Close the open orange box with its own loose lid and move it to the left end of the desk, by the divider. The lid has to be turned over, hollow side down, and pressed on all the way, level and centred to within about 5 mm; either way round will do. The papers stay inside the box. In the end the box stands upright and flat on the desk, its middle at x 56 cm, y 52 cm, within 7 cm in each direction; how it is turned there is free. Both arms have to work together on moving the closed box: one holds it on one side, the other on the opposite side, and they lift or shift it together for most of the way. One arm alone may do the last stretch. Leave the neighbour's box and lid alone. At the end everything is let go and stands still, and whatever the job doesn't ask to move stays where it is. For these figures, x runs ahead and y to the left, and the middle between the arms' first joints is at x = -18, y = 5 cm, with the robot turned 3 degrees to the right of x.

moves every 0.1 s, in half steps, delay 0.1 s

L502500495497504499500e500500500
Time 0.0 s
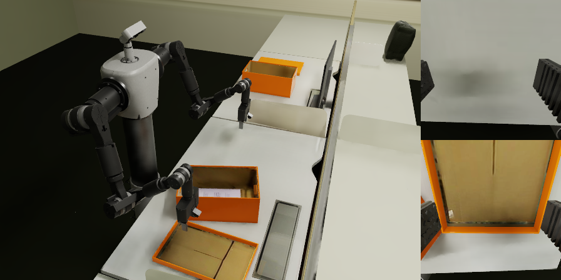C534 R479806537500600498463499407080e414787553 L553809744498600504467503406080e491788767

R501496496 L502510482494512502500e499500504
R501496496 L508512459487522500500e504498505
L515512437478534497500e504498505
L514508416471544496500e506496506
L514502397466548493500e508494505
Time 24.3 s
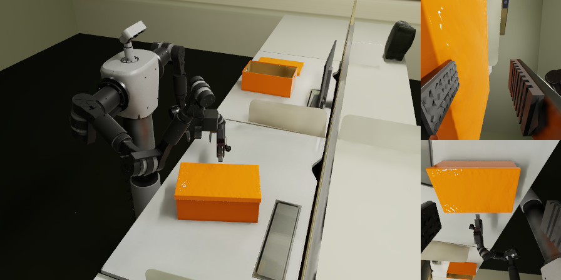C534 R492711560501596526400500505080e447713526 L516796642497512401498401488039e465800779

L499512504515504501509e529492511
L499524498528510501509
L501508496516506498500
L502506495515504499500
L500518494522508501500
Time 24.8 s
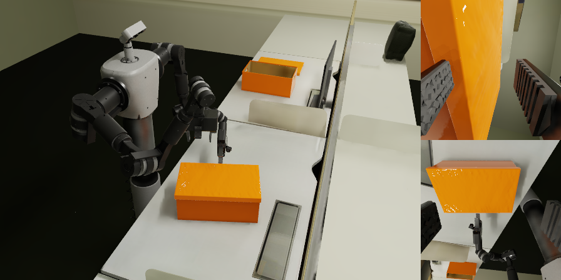C534 R492711560501596526400500505080e447713526 L515801642492528404500404472048e471799779

L502510495519506499500
L502508495517506500500
L500512494517506500500
L502512495517506500500
L501506496513504500500e533486492
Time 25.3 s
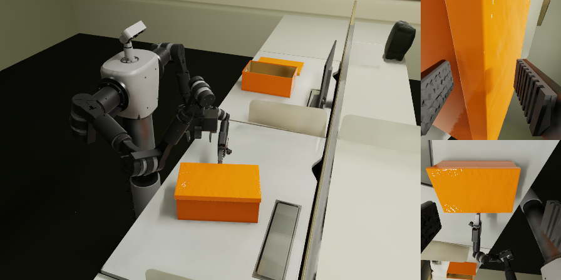C534 R492711560501596526400500505080e447713526 L515805641486544411499411455048e479796776

L502504495510504498500
L501510497513506500500
L501508497513504500500
L501506496511504500500
L501506496511504500500
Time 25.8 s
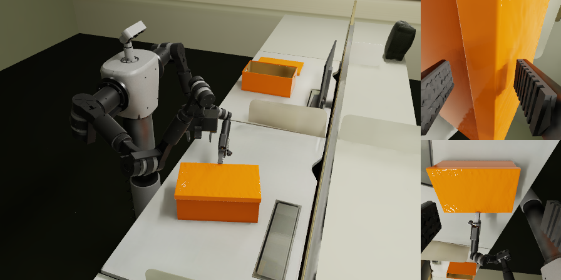C534 R492711560501596526400500505080e447713526 L515808641483554417497416446048e485793773

L501504497506502500500
L500502500
L501504502
L499504504
L499504504
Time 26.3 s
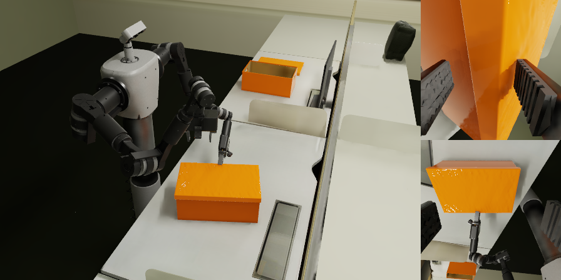C534 R492711560501596526400500505080e447713526 L515808640483556419497418443048e487792772

L499504503
L499504503
L501504502
L501504502e509496507
L499504503e510496509
L499506504
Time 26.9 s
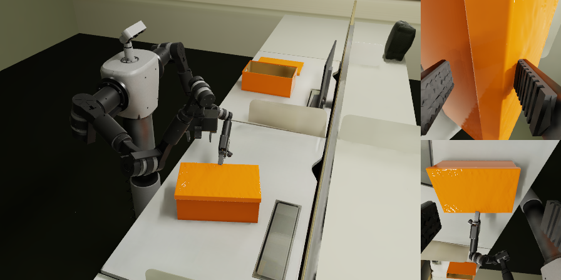C534 R492711560501596526400500505080e447713526 L515809641483556419497417444048e488791773

L501506504
L501504504
L499504504
L499504503500500500532
L499504503500500500532
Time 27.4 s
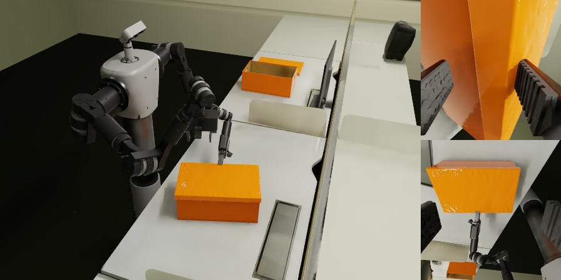C534 R492711560501596526400500505080e447713526 L515809641483556419496417444064e488791774

L501502502500502500516
hold
hold
hold
hold
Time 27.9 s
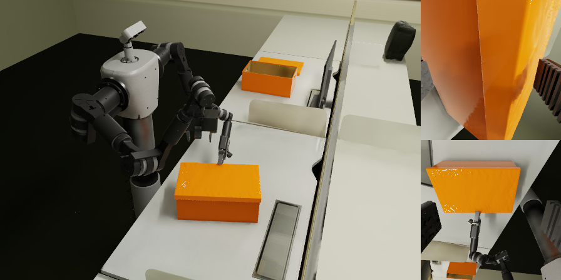C534 R492712560501596527400500505080e446716525 L515810642482556419496417444080e488791774

R504510501502498499500e497508499
R517536505508494497500e492530495
R531574508518490496500e479560490
R541612508525486493500e467590486
R545644507531486491500e452612485
R541668508534488488500e435626485
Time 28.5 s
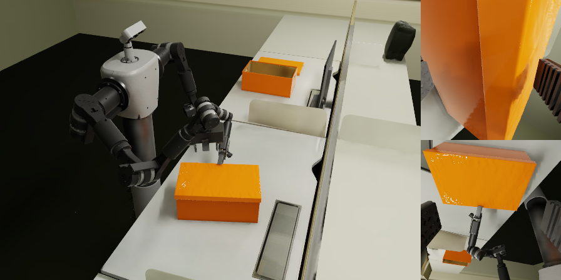C534 R502732563505590543401508494080e440730524 L515810642482556419496417444080e488791774

R534686505533492486500e419630487
R523698498531496485500e404630492
R508706493528500483500e392622495
R493706488522506484500e380612499
R478700480515510484500e377596502
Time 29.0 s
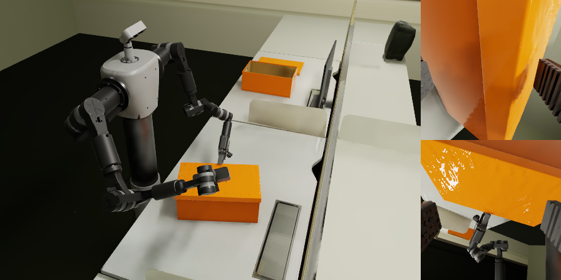C534 R509785563522572566405532496080e414761522 L515810642482556419496417444080e488791774

R464686477509510484500e381580505
R454668474504510488500e391562505
R453638475502510493500e408544506
R458604479499508496500e431528504
R472562487e458516502
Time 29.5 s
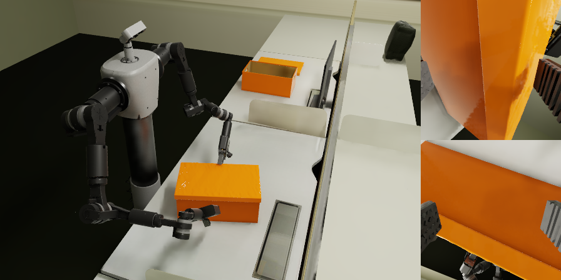C534 R501818557534567566409542504080e394775523 L515810642482556419496417444080e488791774

R485526495e482506502
R497506499
hold
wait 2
R499502504 L500500511
R500504511 L499498522
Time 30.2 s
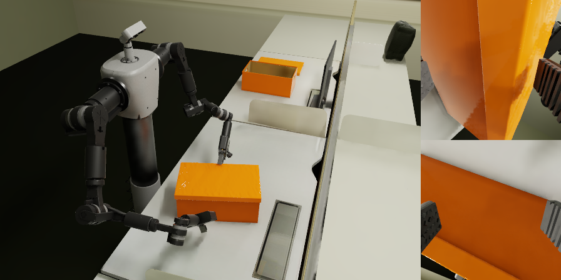C534 R499822557534567566409542504080e390776523 L515810642482556419496418444080e488791775

R502504512 L501498525
R502506512 L501498527
R500506513 L501500527500508487500
R499508515 L501500527499516475500
R501508515 L496506523498518471500
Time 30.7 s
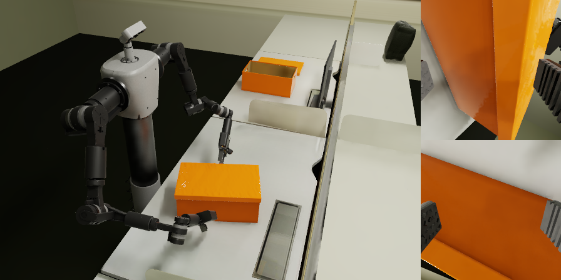C534 R499823559534567566409542505080e390777524 L515810649482557420485418445080e489791781

R501506515 L492514518498518471500
R500506513 L486520509499518473500
R498506513 L484522504499520473500e514490516
R498506513 L483522500499520473500e513492512
R501506515 L485522499500520470500
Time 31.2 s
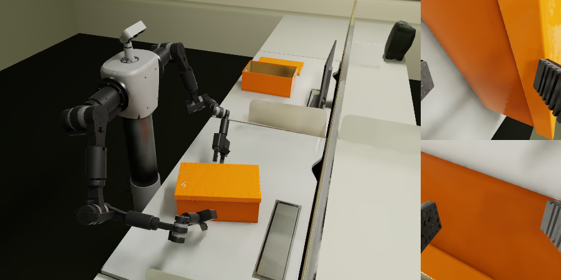C534 R499824562534567566409542505080e390779526 L512814651484560422454425452080e491789786

R501508515 L484520497500518470500
R500506513 L482522498499518473500
R500506513 L482522498499520473500
R501506515 L484522497499520473500e484510497
R501506515 L482520498499520473500e475516494
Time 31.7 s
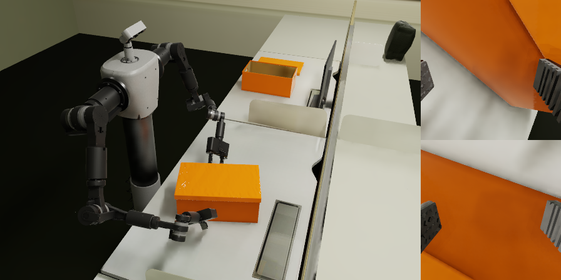C534 R500826566534567566409542505080e390780527 L509819650488563423427442464080e491789787

R500506513 L481520494497518474500
R500506513 L482520492497518474500
R500506513 L483518494499518475500
R500504511 L490512495500512483500e472516489
R499502509 L493510492499510485500e466520483
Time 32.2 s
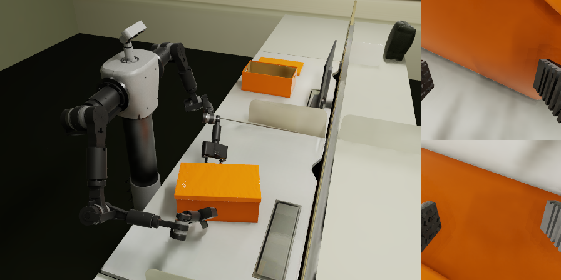C534 R500827568534567566409542505080e390781529 L506824649491565424411461477080e488791786

R499502509 L488508485496510484500
R499504509 L491508486498512484500
R501502508 L494506489499516479500
R501502508 L497502492499518473500e483510487
R501502508 L500500494498518471500e474514486
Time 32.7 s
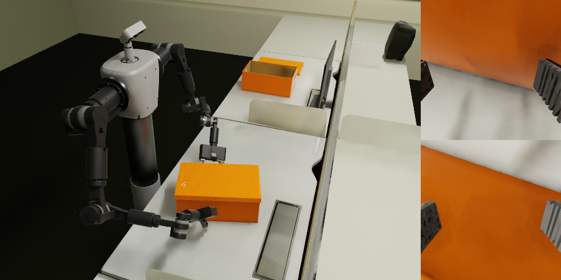C534 R500828570534567566409542505080e390781529 L505826647494565425402481490080e485793784

R501500508 L494500489497518474500
R499500509 L497500492499520473500
R499500509 L498502494499520473500e489506493
R501500508 L502500493498510484500e471514485
R501500508 L497498491
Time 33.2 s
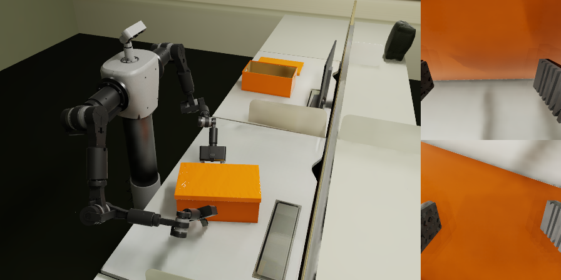C534 R500828572534567566409542505080e390782530 L505826645498565424400503506080e482794782

R501500508 L497500491
R501500508 L499502492e476510481
R501500508 L499500492e471514479
R499500509 L497498491
R499500504 L498498494
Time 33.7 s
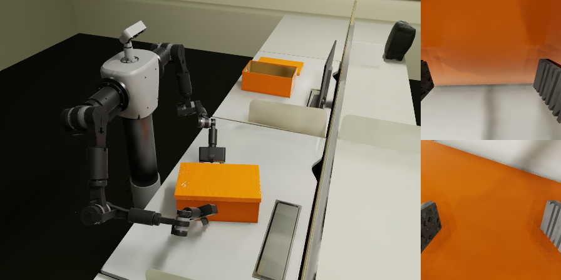C534 R500828574534567566409542505080e390782531 L504826643497564424400503506080e477797778

R499500504 L499500496
R500500506 L500502494e479508484
R500500506 L500502494e476510481
R499500504 L497498492
R499500504 L498498494
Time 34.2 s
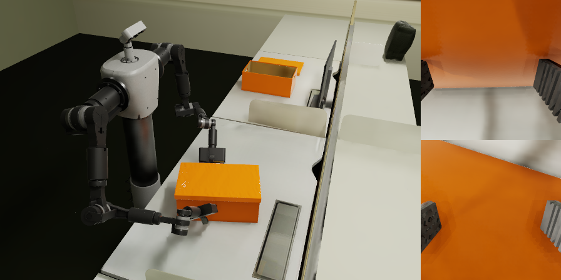C534 R500828575534567566409542505080e390782531 L504826642497564424400503506080e474798775

R500500506 L499500496
R500500506 L501500496
R500500506 L500500494e484506486
R500500506 L500500494e482506485
R500500506 L497500492
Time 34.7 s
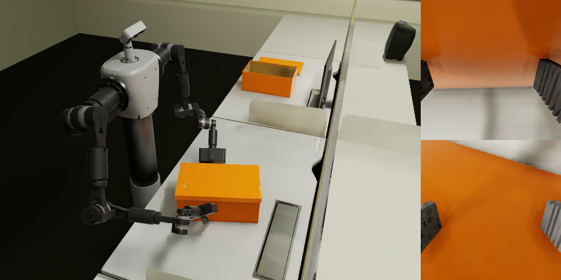C534 R501828575535568565409542505080e390783531 L505827641498565424400503505080e473798774

R499500509 L498500494
R499500509 L498500494
R498500507 L498500494
R498500507 L499500496
R498500507 L499500496
R500500506 L499500496
R500500506 L499500496
R498500507 L499500496
R498500507 L499500496
R498500507 L499500496
R498500507 L499500496
R498500507 L499500496
R498500507 L499500496
R498500507 L499500496
R498500507 L499500496
R499500504 L499500498
R499498503 L500498500
hold
R499498503
R498500505
R498500505
R499500504
R499500504
R498500505
R498500505
R499500504
R499498504
R498500505
R498500505
R499500504
R498500505
R498498507501500497500 L501498504
R502498510 L503496508
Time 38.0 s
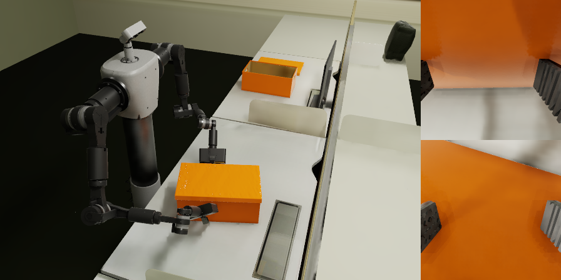C534 R501828575536567565410543505080e390783532 L505826641498565424400503505080e472799774

R502496518 L507494514499502498500
R507494525503502501500 L512494521
R508496529 L515496524501502496500
R510496528504500499500 L517498524501504496500
R510496528 L517498524
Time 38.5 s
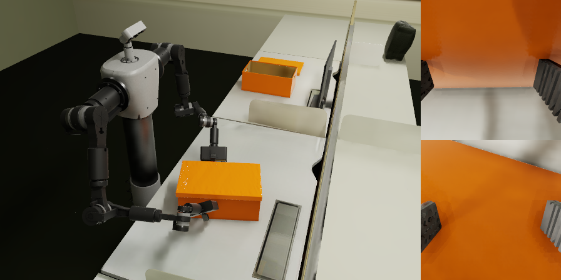C534 R502828581536566566410542507080e390784534 L507827647497565424400504508080e474798779

R508498527503502501500 L517500524501502496500e508496521
R508498529 L515500524
R508498529504502499500 L515498524499504496500
R508498529 L517500524
R508500527 L517500524501502496500
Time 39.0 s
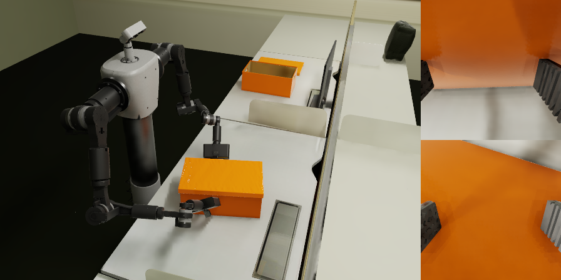C534 R504827587537565566410542509080e392786537 L511827653497565424401507510080e477796784

R510498528503502501500 L515498524
R508498529 L515500524501504496500
R510498528504500499500 L518500525
R508498529 L517498524499502496500
R508498529504502499500 L517498524499502496500e524484532
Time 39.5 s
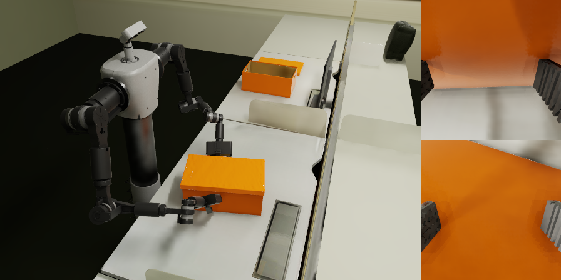C534 R507827593538563567410542511080e394787541 L515827659498565424401510512080e480794791

R508498529 L515498524501504496500e527480533
R510498528503502501500 L518500527501504496500
R510498528 L517500524501504496500
R508498529504500499500 L515498524
R508498529 L517498524499502496500
